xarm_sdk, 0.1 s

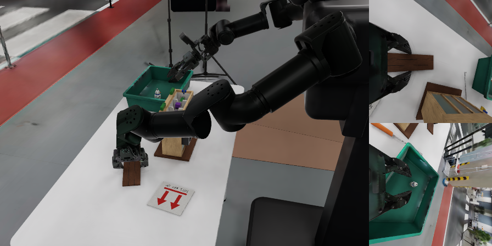R 614 -363 108, 69 33 -64, 42 -91 0, 50. L 592 193 8, 17 -43 -88, -93 -36 0, 62. Camera 152 1109 837, 21 -82 -54, -97 -25 0
right.set_servo_cartesian([614.4, -362.7, 107.8, -179.8, -50.1, 25.0])
right.set_gripper_position(461)
left.set_servo_cartesian([591.7, 192.8, 8.2, -179.7, -27.8, -68.9])
left.set_gripper_position(571)

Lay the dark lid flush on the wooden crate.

right.set_servo_cartesian([614.4, -362.7, 107.8, -179.8, -50.2, 25.0])
right.set_gripper_position(463)
left.set_servo_cartesian([592.0, 192.9, 8.2, -179.6, -27.9, -69.1])
left.set_gripper_position(490)
